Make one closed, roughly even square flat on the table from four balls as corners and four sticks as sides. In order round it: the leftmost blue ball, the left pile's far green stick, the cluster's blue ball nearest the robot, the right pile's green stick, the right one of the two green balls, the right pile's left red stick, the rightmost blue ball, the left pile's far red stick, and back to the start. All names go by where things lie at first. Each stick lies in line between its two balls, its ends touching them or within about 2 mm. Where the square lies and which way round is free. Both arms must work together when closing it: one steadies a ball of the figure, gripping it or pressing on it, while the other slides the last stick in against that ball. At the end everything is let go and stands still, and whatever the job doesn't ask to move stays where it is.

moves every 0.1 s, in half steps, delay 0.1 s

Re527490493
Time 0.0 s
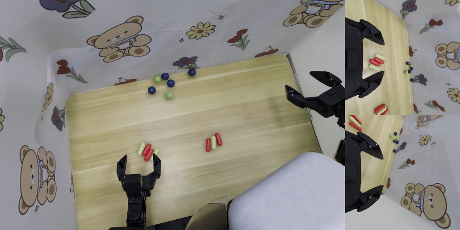C578 R602682323462556574588498547093e617675204 L471719264494557582600501506093e480646132

Re555480488
R508500498e566472485
R508500498e566468485
R508500498e564466485
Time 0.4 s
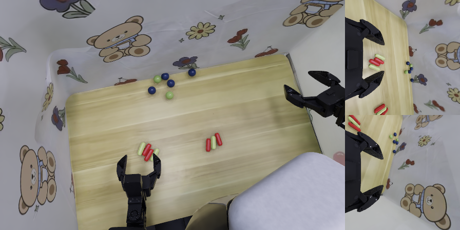C578 R600682323461555574588499547093e625672202 L471719264494557582600501506093e480646132

R510500497e562462486
R510504499e562458486
R510504499e561456488
R508504498e557454489
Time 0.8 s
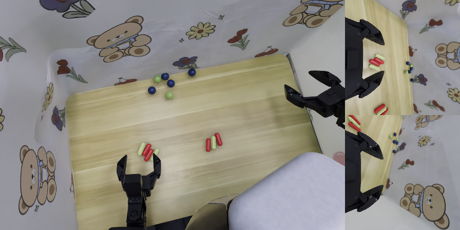C578 R601681323461555574588499547093e638664199 L471719264494557582600501506093e480646132

R508504498
R508506498
R504502501
hold
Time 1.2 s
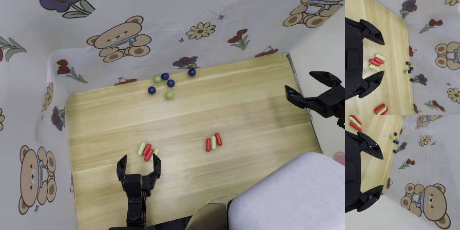C578 R601682322462556574588499547093e645659198 L471719264494557582600501506093e480646132

hold
Re522480498
Re543458497
R504504499e548450496
R505506497
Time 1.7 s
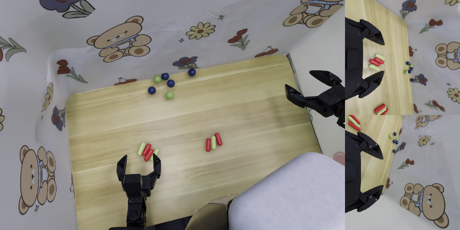C578 R601681323462555574588499547093e649655198 L471719264494557582600501506093e480646132

R505506497
hold
hold
hold
